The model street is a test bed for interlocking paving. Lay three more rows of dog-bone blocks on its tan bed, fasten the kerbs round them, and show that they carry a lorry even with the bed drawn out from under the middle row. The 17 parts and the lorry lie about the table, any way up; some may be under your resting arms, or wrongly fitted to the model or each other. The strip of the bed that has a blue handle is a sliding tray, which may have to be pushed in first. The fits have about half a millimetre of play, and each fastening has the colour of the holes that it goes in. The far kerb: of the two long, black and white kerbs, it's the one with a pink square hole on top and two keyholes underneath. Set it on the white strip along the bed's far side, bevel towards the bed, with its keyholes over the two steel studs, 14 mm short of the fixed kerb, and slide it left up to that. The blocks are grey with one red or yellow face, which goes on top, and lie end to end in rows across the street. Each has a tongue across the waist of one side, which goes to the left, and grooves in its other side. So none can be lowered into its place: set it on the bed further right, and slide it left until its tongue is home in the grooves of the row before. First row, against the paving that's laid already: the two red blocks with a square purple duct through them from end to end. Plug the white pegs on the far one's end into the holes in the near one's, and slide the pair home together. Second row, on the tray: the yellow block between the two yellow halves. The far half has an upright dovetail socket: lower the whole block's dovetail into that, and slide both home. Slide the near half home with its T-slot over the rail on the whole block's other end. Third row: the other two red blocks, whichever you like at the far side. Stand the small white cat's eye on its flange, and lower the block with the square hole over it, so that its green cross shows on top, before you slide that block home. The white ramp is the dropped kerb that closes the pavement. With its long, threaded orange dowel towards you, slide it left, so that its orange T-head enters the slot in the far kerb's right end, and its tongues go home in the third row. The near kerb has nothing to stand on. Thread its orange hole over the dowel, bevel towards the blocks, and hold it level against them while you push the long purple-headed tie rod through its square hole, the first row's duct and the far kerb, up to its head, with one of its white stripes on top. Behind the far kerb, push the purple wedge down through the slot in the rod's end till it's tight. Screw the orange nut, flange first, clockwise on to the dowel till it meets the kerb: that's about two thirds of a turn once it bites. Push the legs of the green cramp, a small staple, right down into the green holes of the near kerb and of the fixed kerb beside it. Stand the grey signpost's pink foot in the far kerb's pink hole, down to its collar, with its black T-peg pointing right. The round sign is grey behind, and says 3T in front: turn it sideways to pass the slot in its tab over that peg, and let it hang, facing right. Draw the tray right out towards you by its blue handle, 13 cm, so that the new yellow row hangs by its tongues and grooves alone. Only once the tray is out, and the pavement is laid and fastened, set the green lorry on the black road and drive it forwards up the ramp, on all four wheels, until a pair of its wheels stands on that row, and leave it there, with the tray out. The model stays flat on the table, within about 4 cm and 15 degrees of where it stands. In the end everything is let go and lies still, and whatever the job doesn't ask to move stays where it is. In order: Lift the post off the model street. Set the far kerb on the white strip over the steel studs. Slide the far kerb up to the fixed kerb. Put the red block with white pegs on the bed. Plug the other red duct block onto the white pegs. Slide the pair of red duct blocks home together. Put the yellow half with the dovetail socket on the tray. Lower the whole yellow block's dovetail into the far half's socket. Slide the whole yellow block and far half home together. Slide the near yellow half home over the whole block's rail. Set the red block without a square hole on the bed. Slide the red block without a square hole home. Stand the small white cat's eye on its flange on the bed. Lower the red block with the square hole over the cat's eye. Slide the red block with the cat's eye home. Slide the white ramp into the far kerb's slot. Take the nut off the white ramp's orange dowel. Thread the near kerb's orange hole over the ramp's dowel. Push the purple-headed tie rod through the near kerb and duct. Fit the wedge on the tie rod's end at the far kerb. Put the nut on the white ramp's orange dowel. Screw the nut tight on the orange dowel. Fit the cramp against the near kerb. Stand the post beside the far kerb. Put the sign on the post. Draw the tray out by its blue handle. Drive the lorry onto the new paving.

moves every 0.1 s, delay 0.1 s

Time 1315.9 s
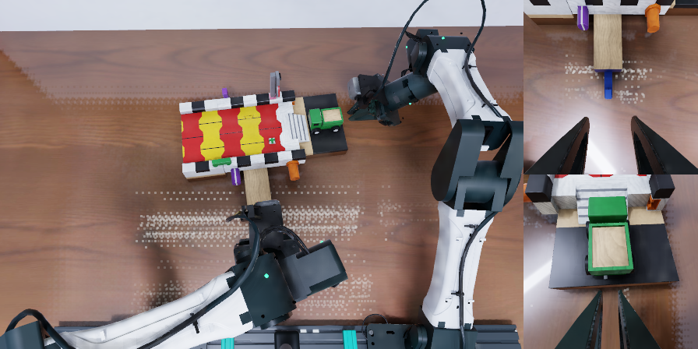C569 R546685354430571496492498600015 L499666280495586551599499512040

R479497498499498500500
R480496498
R481496499
R481497500499500500500
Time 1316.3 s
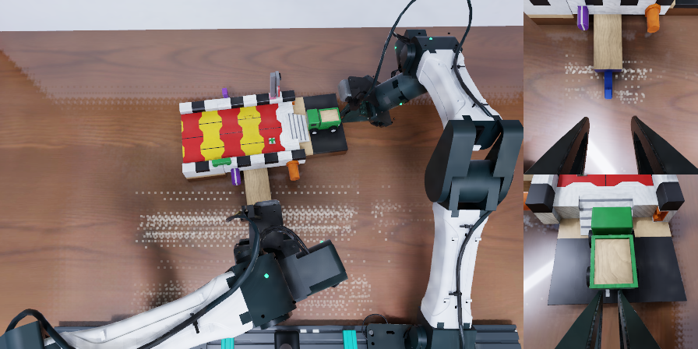C569 R542686353430571494490499599015 L499666280495586551599499512040

R480497498
R480497498499499501500
R479498498
R479498498
